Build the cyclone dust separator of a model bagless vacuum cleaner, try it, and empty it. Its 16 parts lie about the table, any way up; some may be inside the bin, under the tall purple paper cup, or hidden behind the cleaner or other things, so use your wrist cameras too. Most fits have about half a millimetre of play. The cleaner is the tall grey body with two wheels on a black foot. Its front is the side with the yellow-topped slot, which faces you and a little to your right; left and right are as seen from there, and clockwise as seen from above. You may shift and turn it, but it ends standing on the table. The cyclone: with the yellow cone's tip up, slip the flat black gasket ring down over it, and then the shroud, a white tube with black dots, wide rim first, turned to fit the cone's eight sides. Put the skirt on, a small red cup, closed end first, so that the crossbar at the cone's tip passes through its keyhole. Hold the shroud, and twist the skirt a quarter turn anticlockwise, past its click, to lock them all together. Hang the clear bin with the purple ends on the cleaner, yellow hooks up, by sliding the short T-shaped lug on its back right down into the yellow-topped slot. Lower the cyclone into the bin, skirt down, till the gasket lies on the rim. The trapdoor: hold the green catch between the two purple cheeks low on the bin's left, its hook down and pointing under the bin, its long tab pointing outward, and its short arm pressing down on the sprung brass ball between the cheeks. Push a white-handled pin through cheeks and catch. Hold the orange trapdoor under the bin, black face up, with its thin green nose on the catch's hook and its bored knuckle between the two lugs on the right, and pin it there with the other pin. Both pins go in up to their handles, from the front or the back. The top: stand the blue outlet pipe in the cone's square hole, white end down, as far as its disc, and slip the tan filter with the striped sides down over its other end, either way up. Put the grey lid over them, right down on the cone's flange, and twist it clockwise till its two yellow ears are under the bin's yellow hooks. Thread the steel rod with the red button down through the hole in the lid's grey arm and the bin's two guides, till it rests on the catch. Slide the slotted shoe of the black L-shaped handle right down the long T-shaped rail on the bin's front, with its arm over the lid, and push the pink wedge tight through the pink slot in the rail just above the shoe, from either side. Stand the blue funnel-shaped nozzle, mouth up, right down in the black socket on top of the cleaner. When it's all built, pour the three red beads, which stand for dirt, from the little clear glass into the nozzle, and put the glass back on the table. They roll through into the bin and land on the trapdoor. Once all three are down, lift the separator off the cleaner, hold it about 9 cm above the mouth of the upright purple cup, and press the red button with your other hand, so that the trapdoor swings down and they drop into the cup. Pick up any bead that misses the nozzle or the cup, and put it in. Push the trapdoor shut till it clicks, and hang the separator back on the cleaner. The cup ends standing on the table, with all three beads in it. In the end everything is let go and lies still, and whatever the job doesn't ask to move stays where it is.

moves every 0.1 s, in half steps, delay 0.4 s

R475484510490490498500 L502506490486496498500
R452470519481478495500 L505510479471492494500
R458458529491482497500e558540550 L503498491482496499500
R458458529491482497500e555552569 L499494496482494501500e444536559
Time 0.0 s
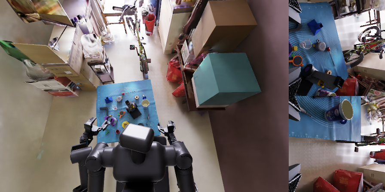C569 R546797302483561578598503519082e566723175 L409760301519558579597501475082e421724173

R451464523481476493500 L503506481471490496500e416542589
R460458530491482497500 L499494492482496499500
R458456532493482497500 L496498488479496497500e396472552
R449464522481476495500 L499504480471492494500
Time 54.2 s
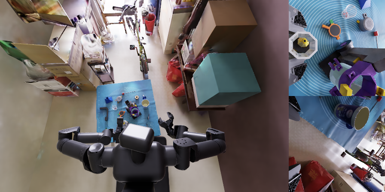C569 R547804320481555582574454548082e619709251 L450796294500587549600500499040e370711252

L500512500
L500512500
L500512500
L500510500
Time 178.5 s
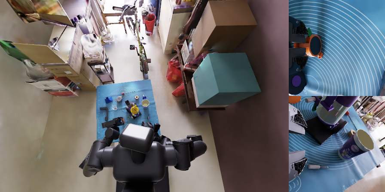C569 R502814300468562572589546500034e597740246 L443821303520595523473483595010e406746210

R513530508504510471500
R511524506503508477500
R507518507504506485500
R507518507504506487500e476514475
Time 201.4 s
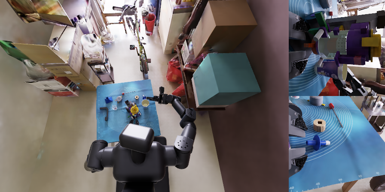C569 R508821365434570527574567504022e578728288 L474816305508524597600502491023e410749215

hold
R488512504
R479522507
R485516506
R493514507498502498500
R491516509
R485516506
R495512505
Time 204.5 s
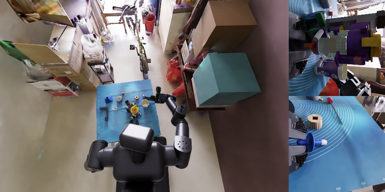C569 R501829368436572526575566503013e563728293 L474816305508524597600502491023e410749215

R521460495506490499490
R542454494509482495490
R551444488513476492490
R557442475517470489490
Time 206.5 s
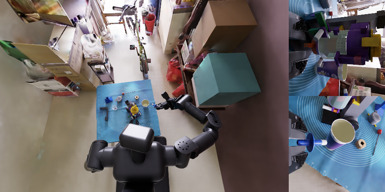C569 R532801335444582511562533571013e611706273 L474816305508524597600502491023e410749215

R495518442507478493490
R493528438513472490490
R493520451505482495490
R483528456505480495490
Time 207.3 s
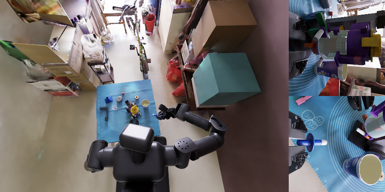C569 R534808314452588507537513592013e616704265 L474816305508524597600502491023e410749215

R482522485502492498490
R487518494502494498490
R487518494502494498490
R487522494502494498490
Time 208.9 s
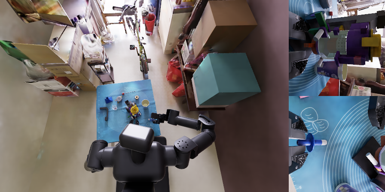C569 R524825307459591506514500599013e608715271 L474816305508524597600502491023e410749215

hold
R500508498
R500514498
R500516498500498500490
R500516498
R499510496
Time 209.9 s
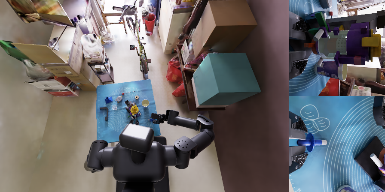C569 R523829307459591506514500599013e607717271 L474816305508524597600502491023e410749215

R499500496
R499502496
R499500496
R499500496
R499500496
R499502496
R499502496
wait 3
R500500498500500500514
R500500500502500500514
R500500500502500500512
R500500498500500500506
hold
hold
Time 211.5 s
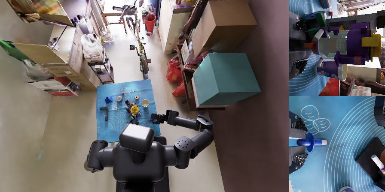C569 R523829306459591506514500599017e607717271 L474816305508524597600502491023e410749215

hold
hold
hold
hold
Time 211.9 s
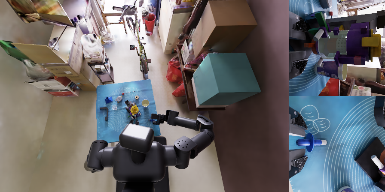C569 R523829306459591506513500599026e607717271 L474816305508524597600502491023e410749215

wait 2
R508486499
R514474498
R516458502
R517448504
R517462506502500512509
R513480504503500518509
R520496501502502516507
R512500498502500512500
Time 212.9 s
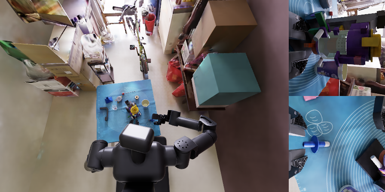C569 R527824305459591505514500599026e610713269 L474816305508524597600502491023e410749215

R514506500502500514500
R510508501503500520500
R520514497501502522500
R514512498500502512500
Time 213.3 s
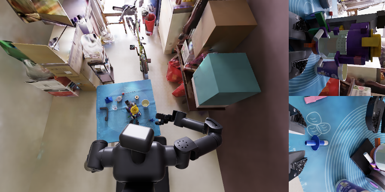C569 R529819305449586507514500599034e615709264 L474816305508524597600502491023e410749215

R512508500
hold
hold
R488512504
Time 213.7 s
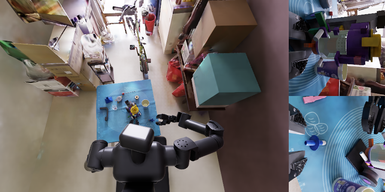C569 R530820305438578508514501599034e617708260 L474816305508524597600502491023e410749215

R481524505
R484518502
R490518501500500502500
R488520504
R488520502
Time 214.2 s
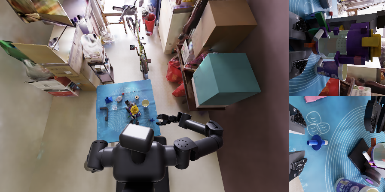C569 R530822305438578508514501599034e616710260 L474816305508524597600502491023e410749215

R492512503
R494512501
R492512501
R492510501
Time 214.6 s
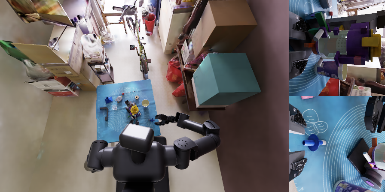C569 R527826306437577508514501599034e614713262 L474816305508524597600502491023e410749215

R492510503
R492512503
R494510501
R498506500
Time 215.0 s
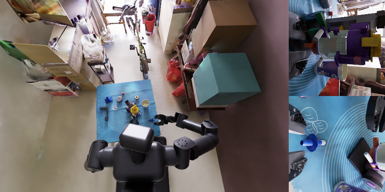C569 R525828306437577508514501599034e612715263 L474816305508524597600502491023e410749215

hold
R500502500502498500465
R500502500502498500465
R500500500500500500474
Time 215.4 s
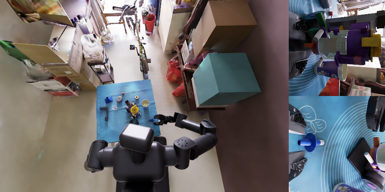C569 R524829306437577508514501599034e611716264 L474816305508524597600502491023e410749215

R500500500500500500487
R500500500500500500487
R500500500500500500487
hold
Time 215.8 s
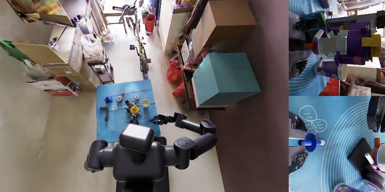C569 R524829306437577508513500599013e611716264 L474816305508524597600502491023e409749215

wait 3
R500490500 L495476482494506503500
R500480502 L490454463488512504500
R499474504 L489450455486514504500
R499468504 L488448457481516507500
R499464504 L484442460477520509500
R499474504 L490458473485514506500
R497476505506492499490 L489464481484516504500e446450506
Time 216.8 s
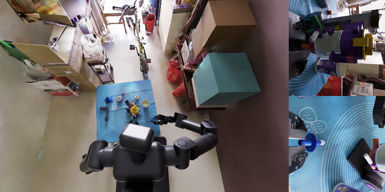C569 R524828305437577508514501599013e612715263 L473810301512529595599504486023e401744213

R498472502512484496490 L484462484477520507500e434434520
R497466505516476496490 L475458496477522511500
R494468503518470495490 L479462505477524511500
R493468505520468497490 L478470517477524509500
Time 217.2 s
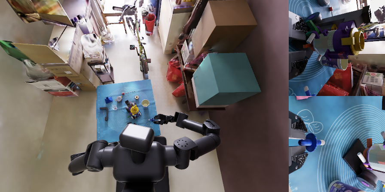C569 R524822306437577508512500599013e614712263 L471801295522542588596506474023e385732214

R490468503520468497490 L478474528477524509500
R490466503520468497490 L476486542479522511500
R489464506520468497490 L476494556481522511500
R489466506520468497490 L479502562485518508500
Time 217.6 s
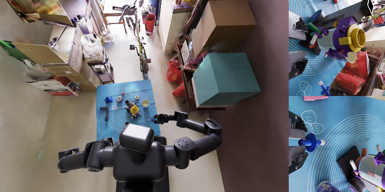C569 R524817306438579505494488599014e615709263 L467795293531560574590506457023e373719222

R487466506520466497490 L479506566489514508500
R485464506520466497490 L488506540495508505500
R483464509520468497490 L495496521
R481462507520468499490
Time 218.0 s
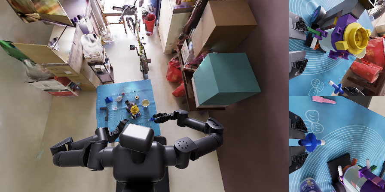C569 R522810306440580502470475592014e616706264 L463794299538573556581502442023e368711232

R481462509520466499490
R479462509518466499490
R477462511518466499490
R480462513520466499490
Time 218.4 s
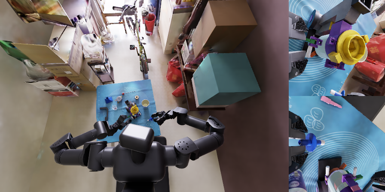C569 R520804307442581499448464578014e616704266 L461795306539576552578503438023e368712236

R480462515520468499490
R480462515518468499490
R478462515518466499490
R478464515520466499490
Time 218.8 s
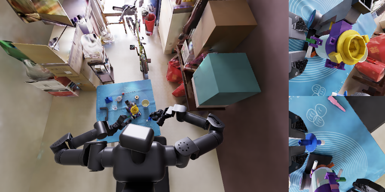C569 R516797308443582495431455557014e615703269 L461795306539576552578503438023e368712236

R478464515520466501490
R478462513518466501490
R478462517518466499490
R476464518518466501490
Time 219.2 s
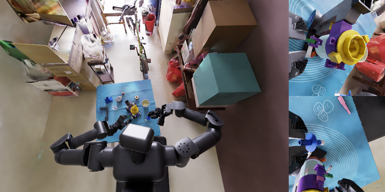C569 R511790309445583492419450532014e612702274 L461795306539576552578503438023e368712236

R476464518518466501490
R476464516516466502490
R474464516516466502490
R486478514510482502490
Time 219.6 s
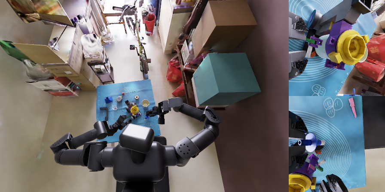C569 R507783311447584489415447504014e608701280 L461795306539576552578503438023e368712236

R488480512510484502490
R487480510512478500490
R481476511510478502490
R489484510506488501490
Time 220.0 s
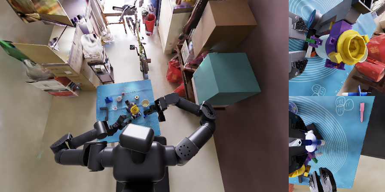C569 R502777312449585486418447479014e603699287 L461795306539576552578503438023e368712236

R493488509506492501490
R493488507506490501490
R491488507504490501490e488486514
R491488507504490501490
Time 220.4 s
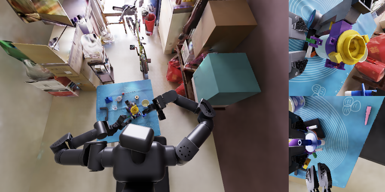C569 R499773313450585484422448464014e599698291 L461795306539576552578503438023e368712236

R495492507506490499490
R495492505506490501490
R495490505504492501490
R497492505
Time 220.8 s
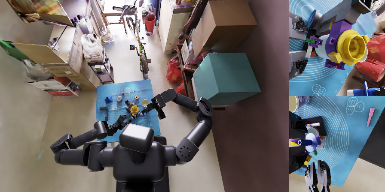C569 R498771314450585484426448458014e597696293 L461795306539576552578503438023e368712236

R497494505
R499496504
R499496504
R498498502
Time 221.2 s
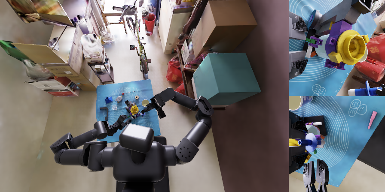C569 R497770314451586483428450452014e596695295 L461795306539576552578503438023e368712236

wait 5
R491486505507484503490
R481474509513470504490
R473468512515466504490
R475470512515466504490
R477472511515466504490
R477474511515466506490
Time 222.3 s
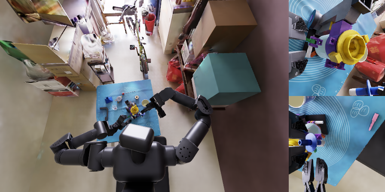C569 R495769315452586482433450444014e593694297 L461795306539576552578503438023e368712236

R475474510513466506490
R477474507513466506490e470472519
R477478507513464506490e476462516
R481480507515464506490
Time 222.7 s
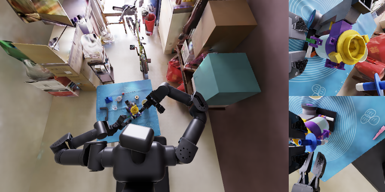C569 R491763317454586479452456424014e585691302 L461795306539576552578503438023e368712236

R480484501513464506490
R482486501513464506490
R482488501511464506490e487464506
R484490502511464506490e489462506
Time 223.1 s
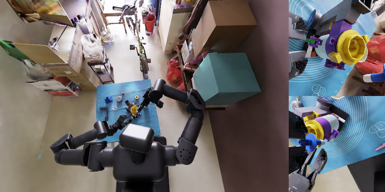C569 R486759319456587476475463411014e579687306 L461795306539576552578503438023e368712236

R488496504513464506490
R488498502513464506490
R488500502511466506490
R488502502509466507490
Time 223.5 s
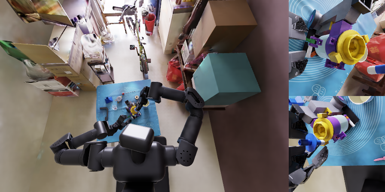C569 R482756320458586473502471404014e577682307 L461795306539576552578503438023e368712236

R492504501509468507490
R494506503509468507490
R494508503509470507490
R494510503509472507490
